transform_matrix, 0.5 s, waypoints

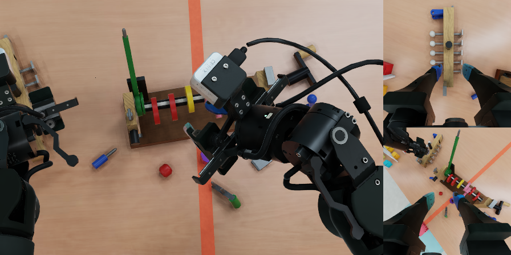R 274 -2 193, 40 57 -72, 74 -66 -12, 35. L 341 252 69, 49 15 -86, 30 -95 1, 39. Camera 40 25 918, 30 -2 -95, -6 -100 0
right matrix: 0.541 0.742 0.395 0.274 0.486 -0.660 0.574 -0.002 0.686 -0.119 -0.718 0.193; gripper: 0.035
left matrix: 0.819 0.301 0.488 0.341 0.264 -0.953 0.146 0.252 0.510 0.010 -0.860 0.069; gripper: 0.039

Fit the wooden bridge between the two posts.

right matrix: 0.809 0.396 0.434 0.262 0.010 -0.748 0.663 -0.004 0.588 -0.532 -0.610 0.231; gripper: 0.030
left matrix: 0.820 0.308 0.483 0.339 0.270 -0.951 0.148 0.254 0.505 0.009 -0.863 0.068
